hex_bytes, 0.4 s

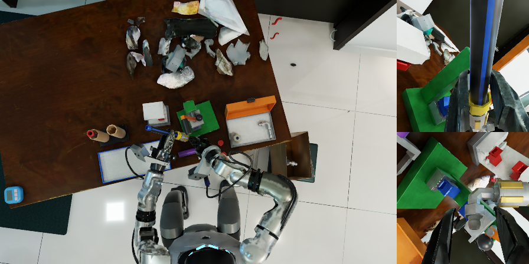R -7 1052 83, -50 67 55, -72 -67 16, 39. L -93 1003 102, 32 -8 94, 62 -73 -28, 17. Camera 1189, 0 99 10, 100 0 0

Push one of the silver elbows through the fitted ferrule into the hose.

72181A745700865C6879B7F9803800805801807FFF
